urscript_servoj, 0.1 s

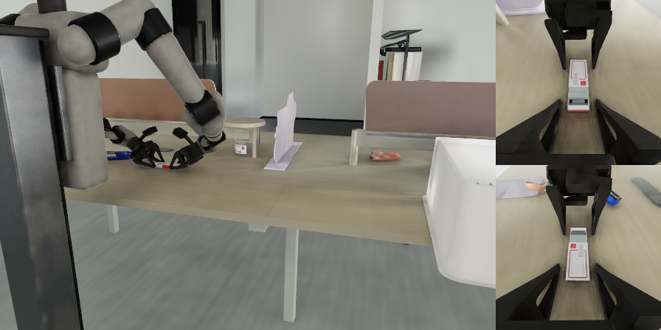R joints -22 25 -39 -74 2 -4 -60, 462 15 16, -5 82 -57, 100 6 0, 58. L joints -24 38 -41 -71 13 -14 -59, 460 100 14, 4 -82 -57, -100 -4 0, 57. Camera -676 -784 389, 88 39 -26, 40 -92 0
servoj([-0.3795, 0.4336, -0.6755, -1.2977, 0.0430, -0.0672, -1.0489]) # right
rq_move(92) # right
servoj([-0.4188, 0.6584, -0.7150, -1.2406, 0.2325, -0.2501, -1.0351]) # left
rq_move(92) # left

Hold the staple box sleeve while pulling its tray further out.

servoj([-0.3804, 0.4296, -0.6725, -1.2923, 0.0408, -0.0688, -1.0505]) # right
rq_move(86) # right
rq_move(86) # left
